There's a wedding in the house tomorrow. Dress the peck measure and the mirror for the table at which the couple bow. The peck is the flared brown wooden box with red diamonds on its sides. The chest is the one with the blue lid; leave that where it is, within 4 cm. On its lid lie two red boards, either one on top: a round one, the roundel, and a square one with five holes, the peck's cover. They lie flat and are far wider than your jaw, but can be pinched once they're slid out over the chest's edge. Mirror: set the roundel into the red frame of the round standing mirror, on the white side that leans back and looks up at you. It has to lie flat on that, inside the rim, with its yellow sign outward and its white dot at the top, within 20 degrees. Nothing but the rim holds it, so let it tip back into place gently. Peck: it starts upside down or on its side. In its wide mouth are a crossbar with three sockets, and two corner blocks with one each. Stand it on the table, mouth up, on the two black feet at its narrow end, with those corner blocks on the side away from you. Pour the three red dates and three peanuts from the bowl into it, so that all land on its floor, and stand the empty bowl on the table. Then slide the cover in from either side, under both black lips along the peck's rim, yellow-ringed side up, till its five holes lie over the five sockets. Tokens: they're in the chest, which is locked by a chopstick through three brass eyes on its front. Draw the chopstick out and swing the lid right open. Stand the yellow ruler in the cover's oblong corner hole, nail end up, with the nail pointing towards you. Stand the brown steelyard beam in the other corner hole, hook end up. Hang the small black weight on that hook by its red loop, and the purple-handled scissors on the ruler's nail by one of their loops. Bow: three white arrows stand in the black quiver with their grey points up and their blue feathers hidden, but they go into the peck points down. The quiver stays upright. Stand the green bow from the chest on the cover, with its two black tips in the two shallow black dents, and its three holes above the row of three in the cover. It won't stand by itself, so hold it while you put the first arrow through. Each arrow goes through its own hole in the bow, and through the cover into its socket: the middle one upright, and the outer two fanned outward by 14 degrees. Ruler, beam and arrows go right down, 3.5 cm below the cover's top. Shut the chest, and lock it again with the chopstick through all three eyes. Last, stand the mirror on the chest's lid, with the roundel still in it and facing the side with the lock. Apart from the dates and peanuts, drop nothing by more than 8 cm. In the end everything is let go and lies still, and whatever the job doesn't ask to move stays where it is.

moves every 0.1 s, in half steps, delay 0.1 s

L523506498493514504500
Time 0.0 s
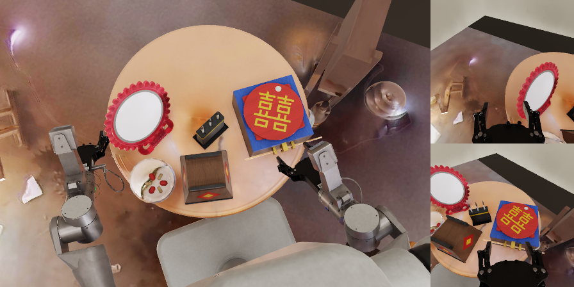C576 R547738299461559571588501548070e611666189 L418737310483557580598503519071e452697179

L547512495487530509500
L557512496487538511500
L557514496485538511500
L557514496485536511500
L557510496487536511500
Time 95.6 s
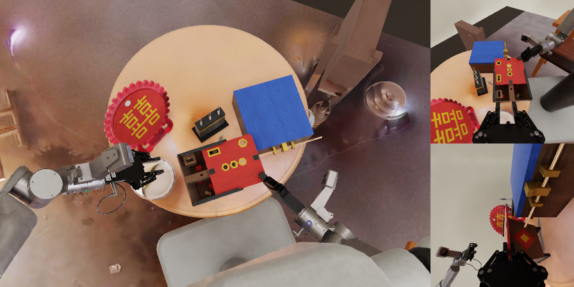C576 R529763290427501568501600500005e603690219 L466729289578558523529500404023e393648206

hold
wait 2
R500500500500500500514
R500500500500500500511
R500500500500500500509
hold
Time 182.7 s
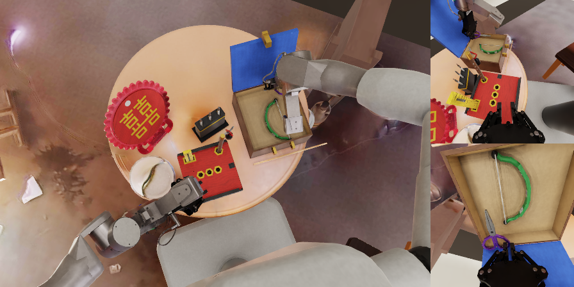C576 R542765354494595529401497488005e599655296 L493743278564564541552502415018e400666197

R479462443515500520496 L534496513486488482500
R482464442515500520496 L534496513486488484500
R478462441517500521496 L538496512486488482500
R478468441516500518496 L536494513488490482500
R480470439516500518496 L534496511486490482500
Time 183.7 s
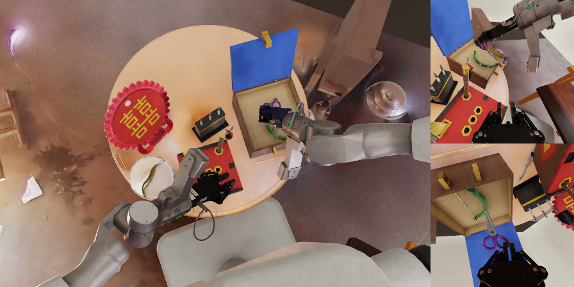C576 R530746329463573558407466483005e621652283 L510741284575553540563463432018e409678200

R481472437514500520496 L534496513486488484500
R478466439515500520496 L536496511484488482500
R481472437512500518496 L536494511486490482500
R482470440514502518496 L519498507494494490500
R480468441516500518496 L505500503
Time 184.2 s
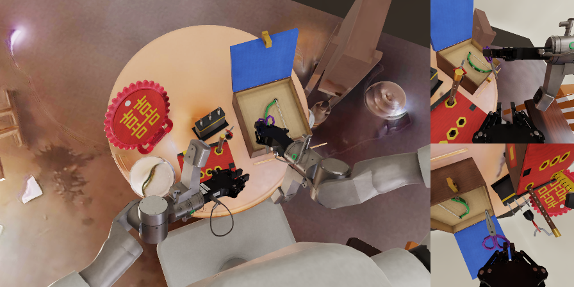C576 R526738317453558567413455478005e623654278 L518740286578547541562448442018e414683200

R478476441512500518496
R489488462506500510496
R489490468506500510496
R490482473508500510496
R489488468506500508496
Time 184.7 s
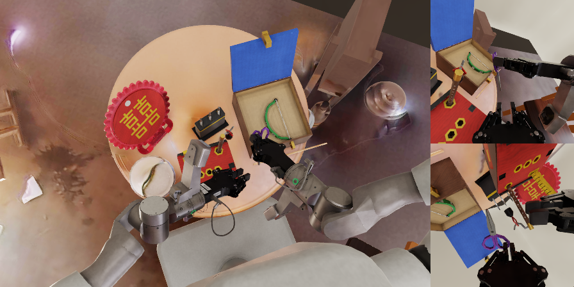C576 R522732307447544572420447473005e623659276 L518740286578547542562448442018e415683200

R491490477504500507496e500518484
R492492482504500507496e502516482
R497494487505502505496
R499496487
R497494489503500503496
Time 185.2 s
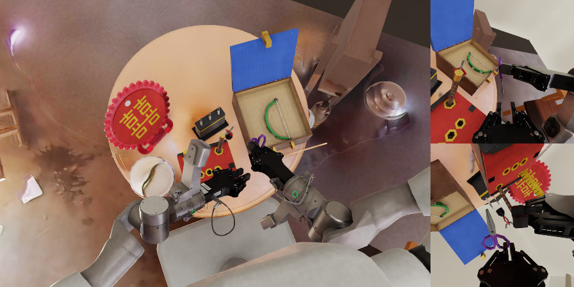C576 R520729302445538575422444471005e622663273 L518740286578547542562448442018e415683200

R494490490503500505496
R495494488503500505496
R498496491
R501500496e505504487
Re507502489
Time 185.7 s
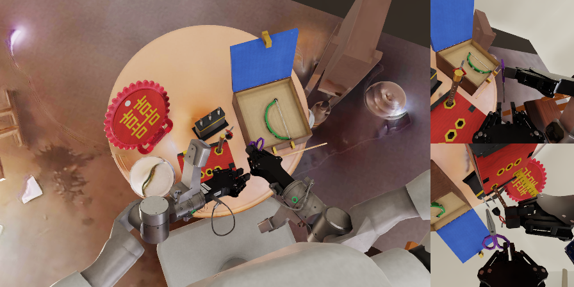C576 R519728300444535575424442470005e622664272 L518740286578547542562448442018e415683200

hold
hold
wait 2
L511508507497500503500
L519512513497498505500
L521510516497498505500
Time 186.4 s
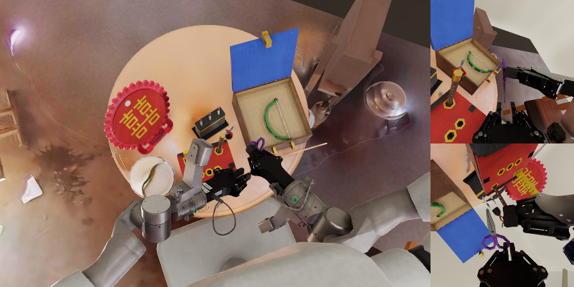C576 R519728300444535575424442470005e622664271 L520741287577549542564448443018e416684202

L516510510
L512508509
L511508507
L511508507
L513510507
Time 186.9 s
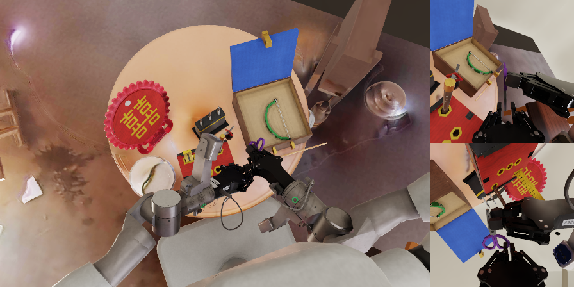C576 R519728300444534575424442470005e622664271 L523743289576550541565448444018e420686204

L513510507
L507506504
L501502502500500502482
L500500502500500502482
L500498500500500500491
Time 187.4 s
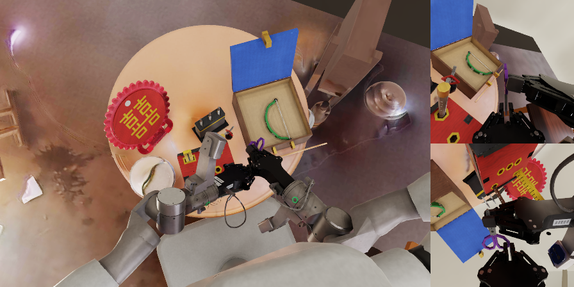C576 R519728300444534575424442470005e622664271 L524745290576551541565448444007e421687206

hold
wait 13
R500502500500500500515 L473500493504506499496
R500502500500500500515 L444498486507512498496
R506504501500502498512 L451502490504508499496
R516498487498500500500 L450516494508510500496
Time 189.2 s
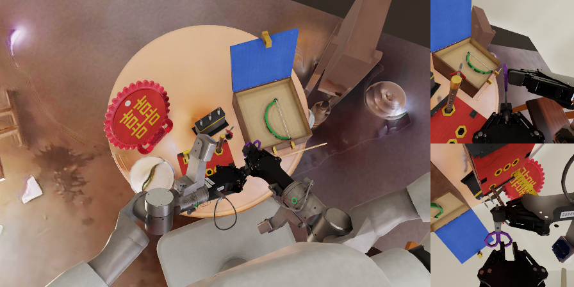C576 R519728300444534575424442470018e623664271 L518744289579548539561449439004e416684204

R519486468497498503500 L440524493513516497496
R518484461 L424534497511514499496
R485504488492494508500e507502487 L429524494511516499496
R451520512488490515500e490514498 L433514489515518500496
R448520528492492516500 L435514490513516499496
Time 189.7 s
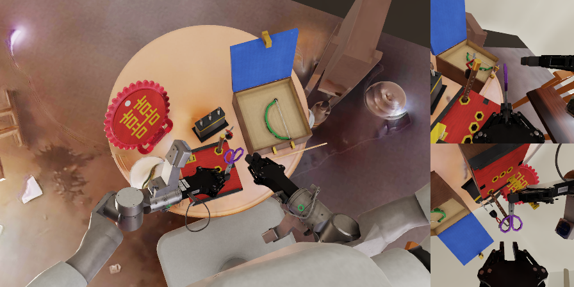C576 R517728296438535570430435470018e624664269 L505746286587539531547455424004e411679204

R471510517498494510500 L439508489513516499496
R491500510 L443504490514516502496
L446502493512514501496
L464504495506508501496e499498496
L471510501505506503496e504504501
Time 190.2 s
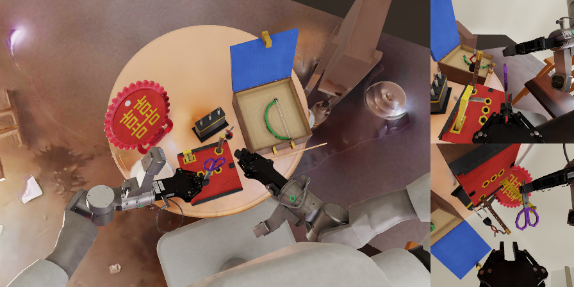C576 R513729298435533568433432470018e623666270 L493746283591535522535463414004e408676205

Re505502489 L474512504506506501496
Re505504487 L475514508506506501496
L479510509505506503496
L484508506503506503496
L484508504504504501496
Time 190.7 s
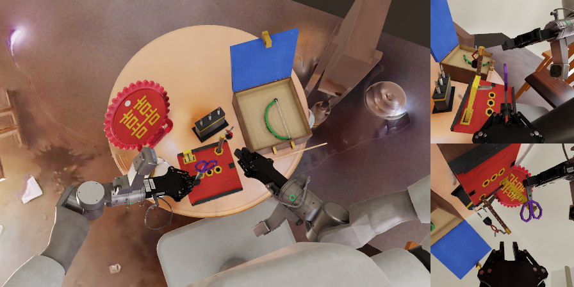C576 R513729298435533569433432470018e623666269 L489747283592535519531467411004e409676206

L486510505504504501496
L484510504503504503496
L488508505
L491506502
L496504499
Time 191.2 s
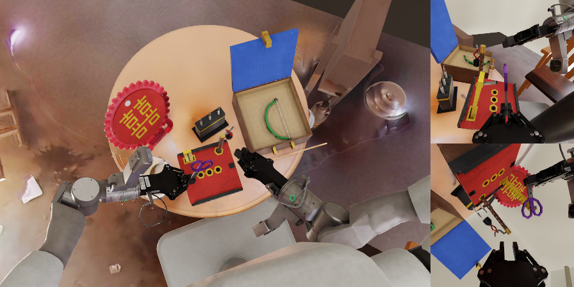C576 R513729298435533568433432469018e623666268 L486748284592535517528470409004e409677208

L498504500
L498504500
L498504500
L498504500
L498504500
L498504500
L498504500
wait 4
L499500504501500494496
L498500508502500490496
L496500509502498490496
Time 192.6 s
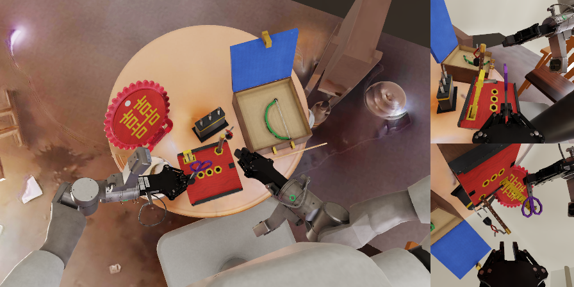C576 R513729298435533568433432469018e623666268 L486749284593532517527470408004e411678209

L495500511505496489496
L496500509505496489496
L494502509503496488496
L496500507501498494496
L497500503
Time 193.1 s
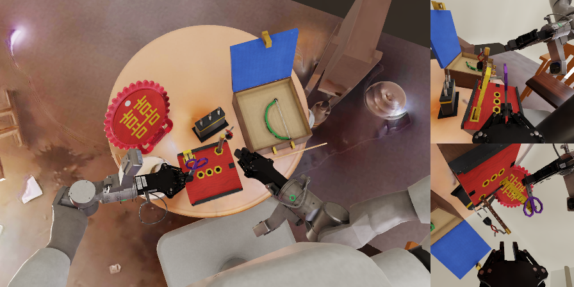C576 R513729298435533568433432469018e623666268 L485749286595524520527470408004e414680210

L498500508
L497500514
L496500517
L495500519
L497498514
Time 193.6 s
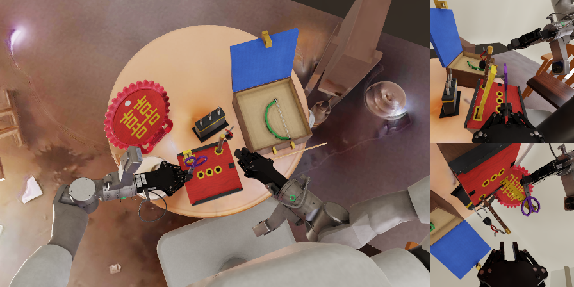C576 R513729298435533568433432469018e623666268 L484750288595524520526470408004e415681212

L495500513
L494502515e501494521
L495506511e501494521
L496512501
L497508497
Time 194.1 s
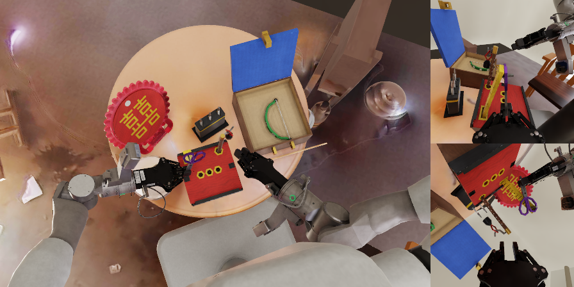C576 R513729298435533568433432469018e623666268 L483752290595524520527471408004e416681215

hold
hold
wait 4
R509516515484504504500 L500498502500500500514
R517532529469508509500 L500498502500500500511
R521532540465512510500 L482494498500500500509
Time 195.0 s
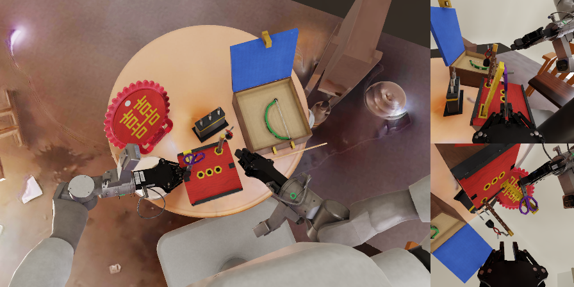C576 R515733300436539566435427480018e624664269 L483752290595524520527471408014e416681215

R521530540466512510500 L463490493
R517526537466510512500 L448490493
R517528537466510512500 L446490493
R515524537466512510500 L466494496
R513522536466512510500 L485498500
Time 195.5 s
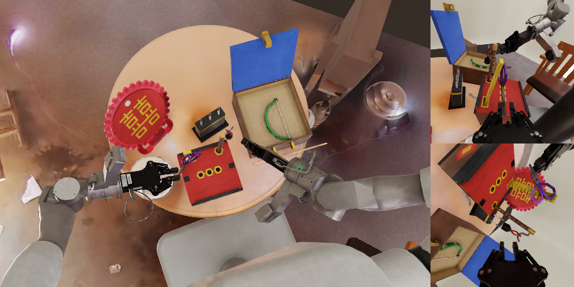C576 R519742308437554556442420512018e627660269 L474750288595524520526470408015e413679214

R508518533466510512500 Le494490509
R508520535466510512500 Le493488511
R506518534466512510500 L496502499
R506516534466512510500
R500516531466510512500
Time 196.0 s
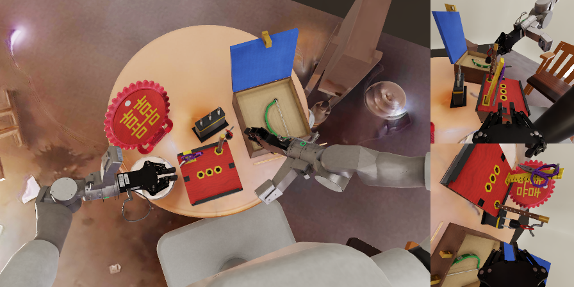C576 R521747314436563544452422540018e627658270 L474749288595523520526470408015e412677215

R498516531466512512500
R497516530464512512500
R493514529464510512500
R492514533466512510500e483524504
R488514530466512510500e481528503 Le494490509
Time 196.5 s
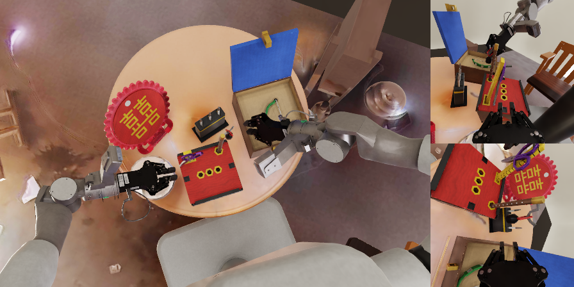C576 R520752320432568527465438570018e624661273 L474749288595524520527470408015e412677216

R485516527464512512500 Le493488511
R485518527464512512500 L499504498
R481514532466512512500
R480516530466512512500
R476516531466512514500
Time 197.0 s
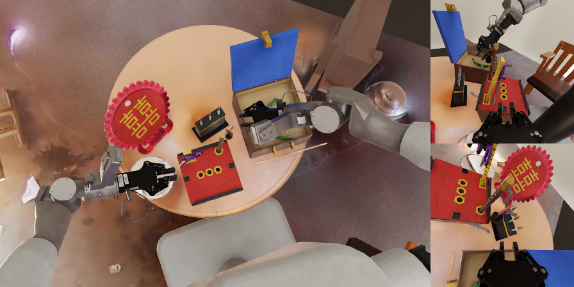C576 R516756326427567512479461590018e616667275 L473750288595524520527470408015e411676217

R474518530466510514500
R473518532466510512500
R474514530471510509500
R478510523480508507500 Le496492509
R481508518484506506500 Le496490509
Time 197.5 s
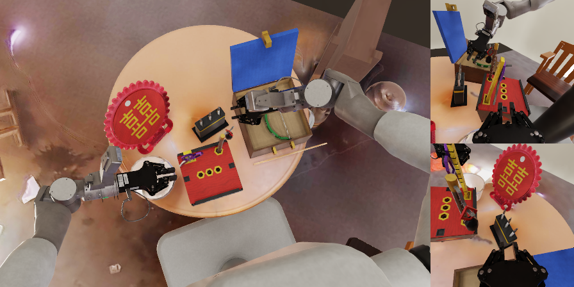C576 R511760331422562501489484598018e606674279 L473749288595523520527470408015e411676217

R486508515486504505500
R486506513488504505500
R487504511491504504500
R488504507491502504500
R488502507491502504500
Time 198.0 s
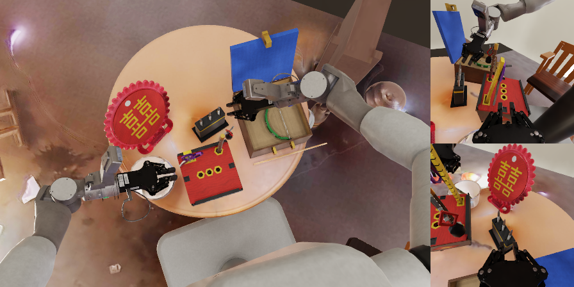C576 R508762334419559497492495600018e598677281 L474750288595524520527470408015e411675218

R489504510491504504500
R492502508495502503500
R495500505
R496496501 Le496494507
R496496499 Le496494507
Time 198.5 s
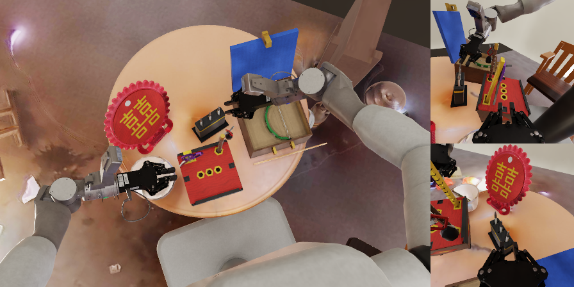C576 R507763336418557496494499600018e594678282 L474750288595523520527470408015e411675218

R496498499
hold
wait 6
R490508499
R481518501
R482518499
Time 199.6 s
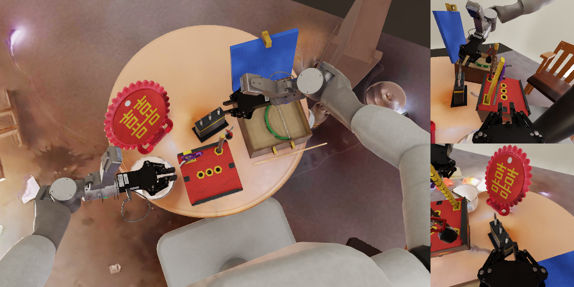C576 R505764336418557496494499600018e592679282 L473750288595524520527470408015e410674219

R486514498
R488512499
R488510497
R492506498
R494506500
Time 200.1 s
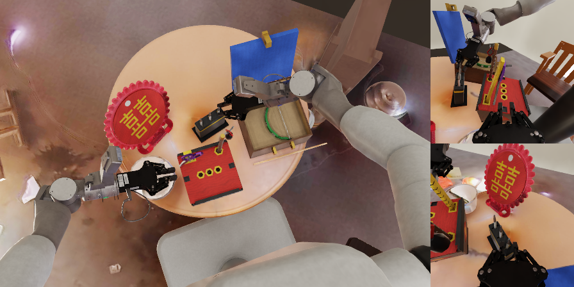C576 R502767335418557495494500600018e587680283 L473750288595524520527470408015e410674219

R492508500
R490508499
R490508499
R494504500500498500482
R498502500500498500482
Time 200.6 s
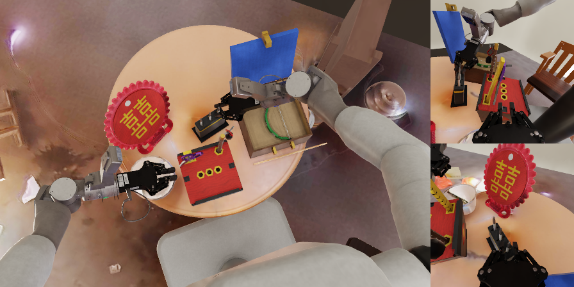C576 R500768335418557495494500600009e584680283 L473750288595524520527470408015e410674219

R502502500500500500491
R502502500500500500495
R502502500500500500495
R502502500500500498495
hold
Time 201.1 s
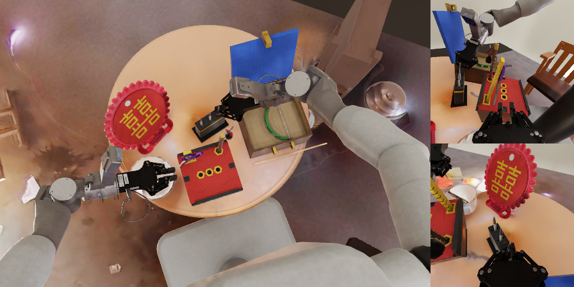C576 R500768335418557495493500600006e584680283 L473750288595524520527470408015e410674219

hold
hold
hold
R502474500 L494458507484498500500
R502446500 L486418513469498500500
R500426500 L490396524467498502500
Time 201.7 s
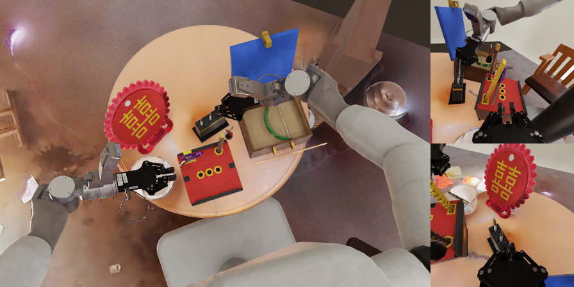C576 R500764336419558495493500600006e588679283 L472743289595526518528459413015e407670218

R498426500 L500404523467498502500
R498426500 L515418522465498499500
R498426500 L521428524465498499500
R500426498503500503495 L531440524465500501509
R500426498508500502495 L537448526465500501509
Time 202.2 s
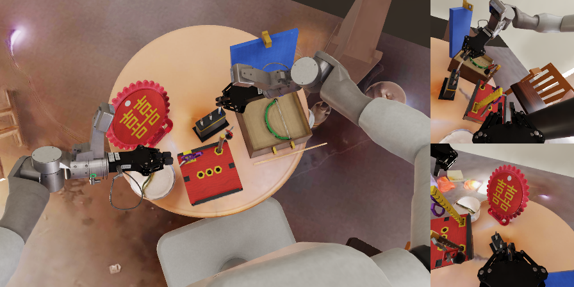C576 R500748335419558495494500600006e601674283 L474726294594532512531435430016e400659219

R513456491521498497495 L549458527465498499506
R522480485534496494495 L553466526465498499500
R527498474537494493495 L558474525465500499500
R526500471537492493495e545488468 L561482528465500499500
R523500473537492491495e541488469 L563492526463498499500e539522549
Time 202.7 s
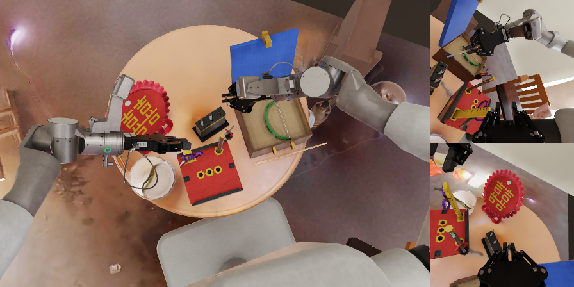C576 R505740334421561509491475596006e613668279 L485718300594535503533416456023e403656228

R523498475537494491495 L566498525463498499500e545526549
R521498472535494490495 L544500515480498497500
R522500470534492488495 L517500504
R520500470534490488495
R518500471536490488495
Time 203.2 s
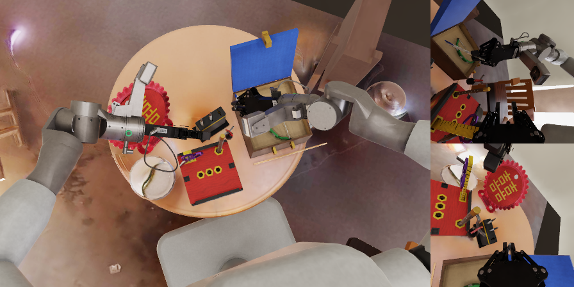C576 R511740329427562528481442579006e622663273 L494717304594534498533409473023e409659236

R516502469534490488495 Le498488508
R515500467534490488495 Le498486510
R512500468534490488495
R511500466532488487495
R507500465533488486495
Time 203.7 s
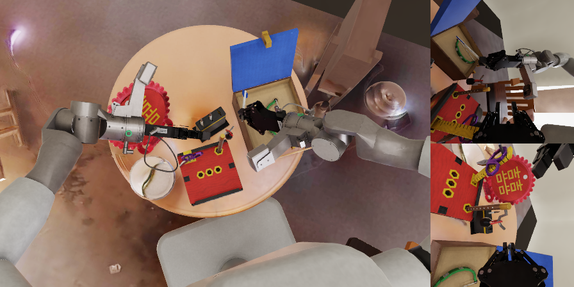C576 R515740324430559541468424557006e626660270 L495717304594534498532409474023e409658236

R507498465533488486495
R502498459532486487495
R504498460532486487495
R501498457531484485495
R499496456531484485495 Le500488508
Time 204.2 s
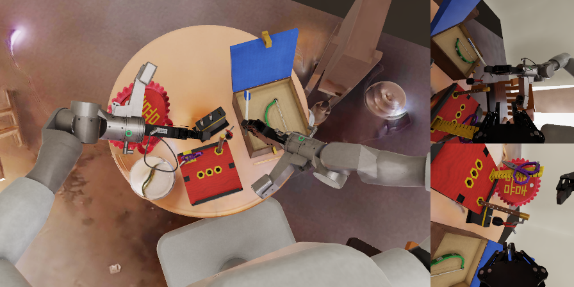C576 R517738316432553551451416522006e628659268 L495717304594534498532409473023e409658237

R495494455530484487495e503508486 Le500488508
R493496453530482487495e502510486
R490494450530482487495
R487494447528482487495
R482490442528480488495
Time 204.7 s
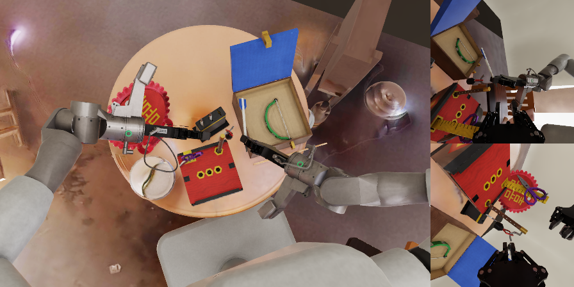C576 R515736305430545555440421489006e628660266 L494717304594534498532409474023e409656237

R482488442528478488495
R481488444525478490495
R480488449522482493495
R484490459518486494495
R486492466512488495495 Le500490508
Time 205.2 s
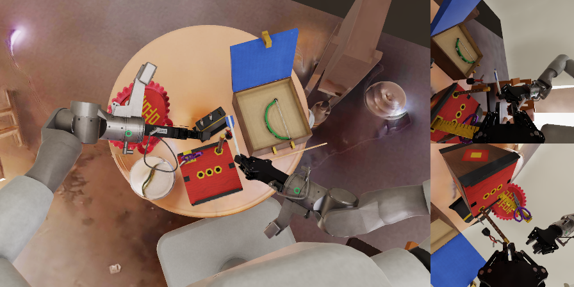C576 R511732293424539553438432460006e628662265 L495717304594534498532409474023e409656237

R488492472509492496495 Le500490508
R489494479509492498495
R490496481506494500495
R493498486504496499495
R495498486502496499495
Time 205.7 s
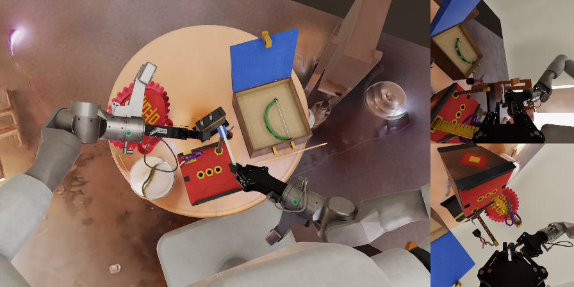C576 R509730288422536551440437452006e627662265 L495717304594534498532409473023e409655238

R495496486505496497495
R493496486505496497495
R493498486502496499495
R496500491
R499500496
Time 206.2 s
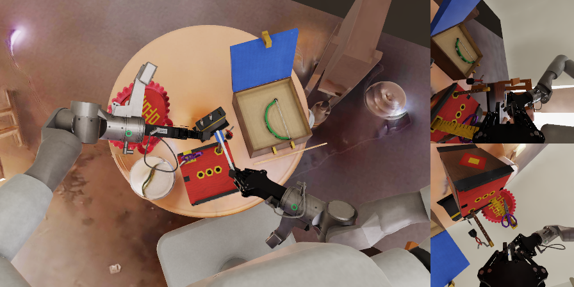C576 R508730286421536549440439448006e627663265 L495717304594534498532409473023e409655238

hold
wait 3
L515506498
L528510497498502501500
L526510494
L519508497
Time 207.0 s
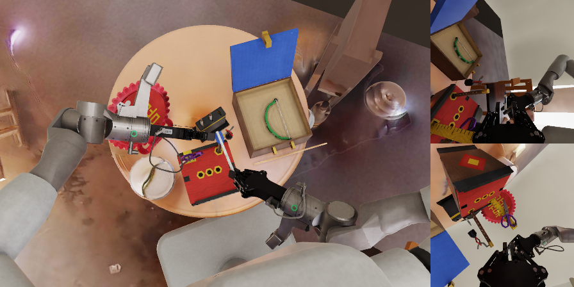C576 R508730285421536549440439448006e627663265 L499718303594534496532409474023e410656239

L515510500
L517506498
L513504499
L511504499
L512506501
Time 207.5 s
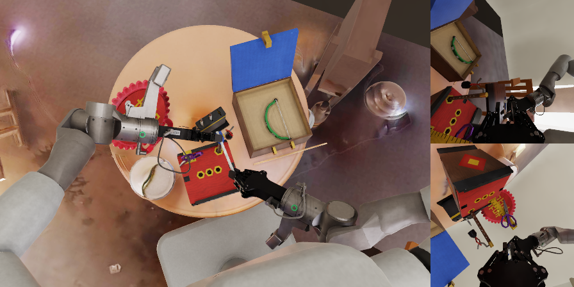C576 R508730285421536549440439448006e627663265 L502720303594535496533409474023e411657240

L515506500
L513506499
L504504499500498500477
L502502500500498500477
L498500501500500500487
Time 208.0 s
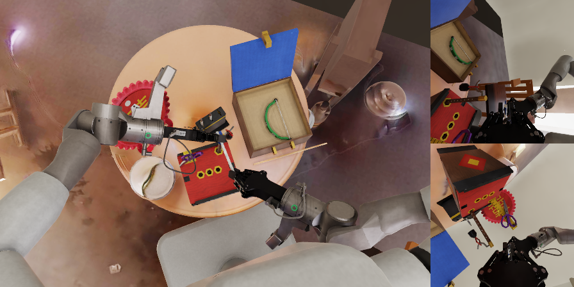C576 R508729285421536549440439448006e627663265 L504721303594535497533409474005e412658240

L498500501500500500495
L498500501500500500495
L498500501500500500495
hold
hold
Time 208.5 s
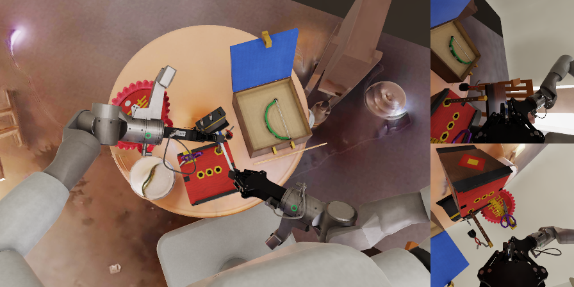C576 R507729285420536549440439448006e627663265 L504721303594535496533409474005e412658240

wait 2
R500502502500500500515
R500502502500500500515
R500502502500500500513
R498498500
hold
